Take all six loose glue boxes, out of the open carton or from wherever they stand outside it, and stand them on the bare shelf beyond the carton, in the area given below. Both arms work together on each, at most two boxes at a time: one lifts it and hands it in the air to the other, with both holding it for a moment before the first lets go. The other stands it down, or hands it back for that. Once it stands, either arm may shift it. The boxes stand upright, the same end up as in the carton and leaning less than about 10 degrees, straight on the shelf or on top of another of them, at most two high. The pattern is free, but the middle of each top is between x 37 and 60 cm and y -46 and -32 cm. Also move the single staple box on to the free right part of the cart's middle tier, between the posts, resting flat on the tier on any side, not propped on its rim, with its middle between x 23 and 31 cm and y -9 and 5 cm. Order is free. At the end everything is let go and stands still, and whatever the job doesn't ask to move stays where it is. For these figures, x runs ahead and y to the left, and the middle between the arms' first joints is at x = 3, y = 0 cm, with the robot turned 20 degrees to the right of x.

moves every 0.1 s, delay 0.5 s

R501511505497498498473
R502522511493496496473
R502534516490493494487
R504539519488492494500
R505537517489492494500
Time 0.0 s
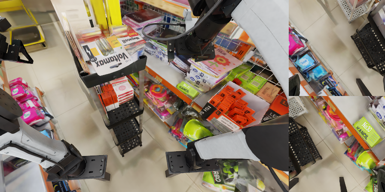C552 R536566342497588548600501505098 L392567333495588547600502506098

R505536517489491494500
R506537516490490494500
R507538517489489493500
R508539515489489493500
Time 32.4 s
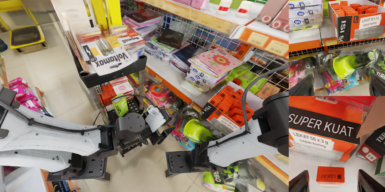C552 R652607275553559561579493439055 L527607301584526548549501413065

R501520503502500507500
R501517503502500506500
R501516503502500506500
R501516503502500506500
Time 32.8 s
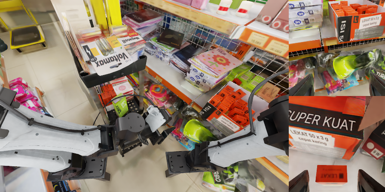C552 R652611275550560562578500438055 L527607301584526548549501413065

R501518503502500506500
R501517503502500506500
R501514503501500505500
R501511503501500504500
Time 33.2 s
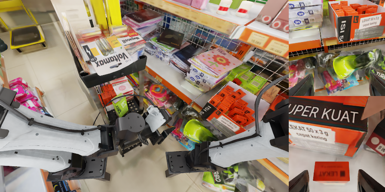C552 R652614275548561563578503437055 L527607301584526548549501413065

R501509503501500504500
R501509503501500504500
R501509503501500504500
R501509503501500503500
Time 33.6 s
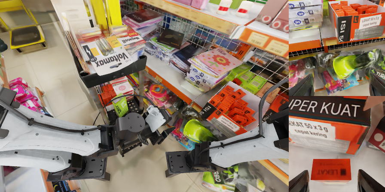C552 R652617275546562564578506438055 L527607301584526548549501413065

R501509503501500503500
R501507503
R501506503
R501506503
R501505502
R502503501
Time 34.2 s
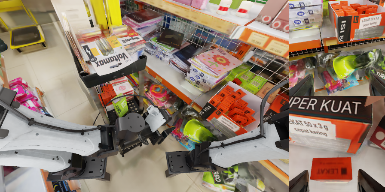C552 R651618275546562564578507438055 L527607301584526548549501413065

R501502500
hold
hold
R501500500499500500495
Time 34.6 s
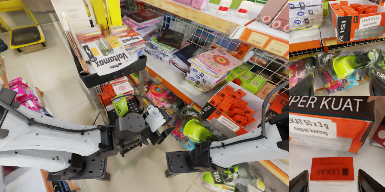C552 R651619275544562564578509438055 L527607301584526548549501413065

R501501500499500500495
R501500500499500500490
R501500499499500500490
R501500499499500500490
R501501499499501500490
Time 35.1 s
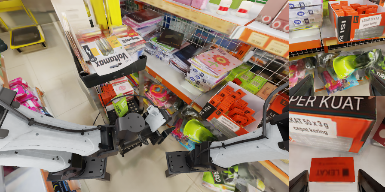C552 R651619276544562565578510438054 L527607301584526548549501413065

R501500499499500500490
R501501499500500501490
R500501500500500501490
R500501500499500501495
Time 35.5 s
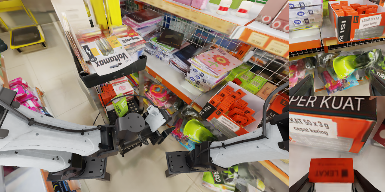C552 R651619276544562565578510438041 L527607301584526548549501413065

R500501500499500501495
R500501499499500501495
R500501499499500501505
R495489502499499500500
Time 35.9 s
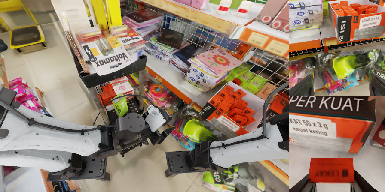C552 R652619276544562565578509438039 L527607301584526548549501413065

R490478505499498499500
R483466508499496497500
R481457510497495492500
R480452510497494489500
R477454513497493488500
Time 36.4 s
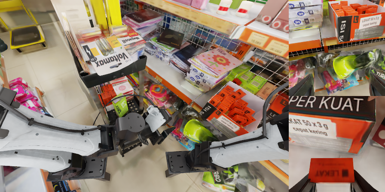C552 R652619276544562565578509438039 L527607301584526548549501413065

R475458514498492489500
R473460516499492490500
R481471512499493492500
R479473513499493491500
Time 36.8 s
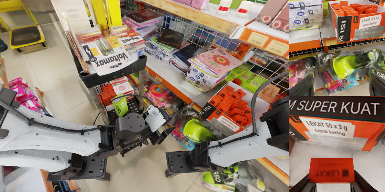C552 R645612278541563566578513439039 L527607301584526548549501413065

R475473516500492492500
R469468519500491491500
R477475515500493491500
R476480517500492492500
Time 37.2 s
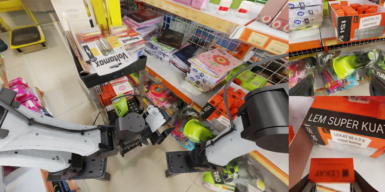C552 R637601282541562568582508444039 L527607301584526548549501413065

R470484521500490494500
R467484524500489494500
R467485525500487493500
R465489527500486494500
